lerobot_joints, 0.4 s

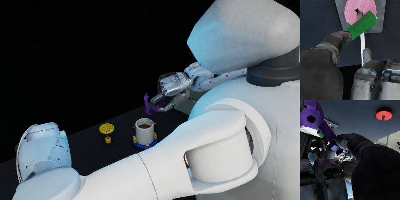R joints 85 -55 -6 109 -125 -16 11, 407 -16 213, 26 52 -81, -49 -65 -58, 7, tips -48 -85 193, -45 -98 193, -27 -76 98, -7 -80 92, 11 -87 83. L joints 74 -71 8 90 -99 20 -20, 509 383 121, 5 3 -100, 94 32 6, 30, tips -49 77 197, -47 115 197, -22 76 100, -3 78 94, 16 85 83. Camera -194 547 797, 63 -56 -55, -66 -75 0
{"right_j1.pos": 85.2, "right_j2.pos": -55.1, "right_j3.pos": -5.7, "right_j4.pos": 108.8, "right_j5.pos": -125.2, "right_j6.pos": -15.9, "right_j7.pos": 11.5, "right_grip.pos": 8, "right_thumb_x.pos": -48.2, "right_thumb_y.pos": -85.2, "right_thumb_z.pos": 192.6, "right_index_x.pos": -45.0, "right_index_y.pos": -98.1, "right_index_z.pos": 192.8, "right_middle_x.pos": -27.3, "right_middle_y.pos": -75.6, "right_middle_z.pos": 98.0, "right_ring_x.pos": -7.1, "right_ring_y.pos": -79.9, "right_ring_z.pos": 92.4, "right_little_x.pos": 10.7, "right_little_y.pos": -87.2, "right_little_z.pos": 83.3, "left_j1.pos": 73.7, "left_j2.pos": -70.8, "left_j3.pos": 7.9, "left_j4.pos": 90.2, "left_j5.pos": -98.8, "left_j6.pos": 20.5, "left_j7.pos": -20.2, "left_grip.pos": 30, "left_thumb_x.pos": -48.6, "left_thumb_y.pos": 76.7, "left_thumb_z.pos": 196.7, "left_index_x.pos": -47.0, "left_index_y.pos": 114.7, "left_index_z.pos": 196.6, "left_middle_x.pos": -22.1, "left_middle_y.pos": 75.8, "left_middle_z.pos": 99.6, "left_ring_x.pos": -2.7, "left_ring_y.pos": 77.7, "left_ring_z.pos": 94.4, "left_little_x.pos": 15.8, "left_little_y.pos": 84.6, "left_little_z.pos": 83.3}

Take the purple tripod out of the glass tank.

{"right_j1.pos": 84.9, "right_j2.pos": -51.3, "right_j3.pos": -7.8, "right_j4.pos": 114.0, "right_j5.pos": -130.9, "right_j6.pos": -26.4, "right_j7.pos": 15.0, "right_grip.pos": 0, "right_thumb_x.pos": -48.1, "right_thumb_y.pos": -85.3, "right_thumb_z.pos": 192.5, "right_index_x.pos": -44.8, "right_index_y.pos": -97.7, "right_index_z.pos": 192.6, "right_middle_x.pos": -27.2, "right_middle_y.pos": -75.5, "right_middle_z.pos": 98.1, "right_ring_x.pos": -7.1, "right_ring_y.pos": -79.9, "right_ring_z.pos": 92.4, "right_little_x.pos": 10.6, "right_little_y.pos": -87.3, "right_little_z.pos": 83.2, "left_j1.pos": 73.7, "left_j2.pos": -70.8, "left_j3.pos": 7.9, "left_j4.pos": 90.2, "left_j5.pos": -98.8, "left_j6.pos": 20.5, "left_j7.pos": -20.2, "left_grip.pos": 33, "left_thumb_x.pos": -48.5, "left_thumb_y.pos": 76.9, "left_thumb_z.pos": 196.7, "left_index_x.pos": -46.9, "left_index_y.pos": 114.5, "left_index_z.pos": 196.6, "left_middle_x.pos": -22.1, "left_middle_y.pos": 75.8, "left_middle_z.pos": 99.7, "left_ring_x.pos": -2.7, "left_ring_y.pos": 77.7, "left_ring_z.pos": 94.4, "left_little_x.pos": 15.7, "left_little_y.pos": 84.7, "left_little_z.pos": 83.2}
